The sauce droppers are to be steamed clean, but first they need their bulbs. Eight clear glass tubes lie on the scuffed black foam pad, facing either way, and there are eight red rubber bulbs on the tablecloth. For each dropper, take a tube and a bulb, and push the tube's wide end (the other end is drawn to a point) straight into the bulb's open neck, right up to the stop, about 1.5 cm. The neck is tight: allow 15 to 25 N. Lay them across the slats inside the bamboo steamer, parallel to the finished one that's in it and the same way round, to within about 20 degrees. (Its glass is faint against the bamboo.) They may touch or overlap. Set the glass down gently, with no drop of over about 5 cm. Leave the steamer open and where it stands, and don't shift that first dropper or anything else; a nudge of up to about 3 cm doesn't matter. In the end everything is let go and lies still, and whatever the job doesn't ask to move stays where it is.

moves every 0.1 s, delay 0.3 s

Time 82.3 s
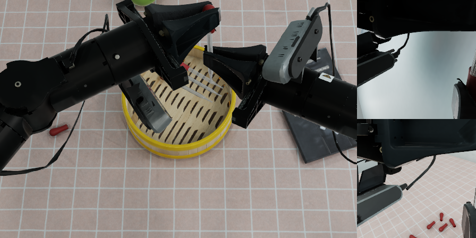C569 R507628320415518549552520583005 L508614326588504548453530583010

L500501496
L500501497
L500501498
hold
hold
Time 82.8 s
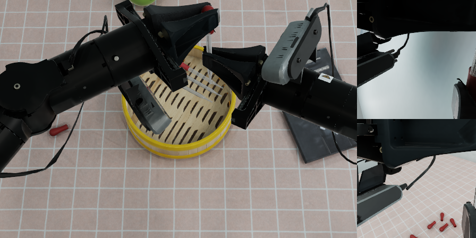C569 R506628319414518549552520583005 L508614325587504548453529583010

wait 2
L500500497
L500500496
L500500496
R501499502 L500500497
R501499502 L501500498
R502499502 L501500498
R501499502 L501500498
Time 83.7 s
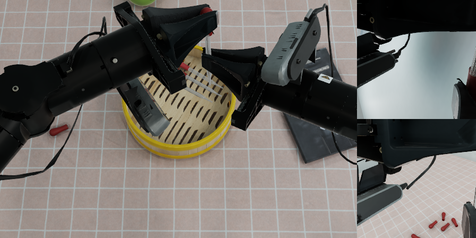C569 R506628319414518548551520584005 L507615325587504548453529583010

R501499502
R501499502
R501499502
R501499502
hold
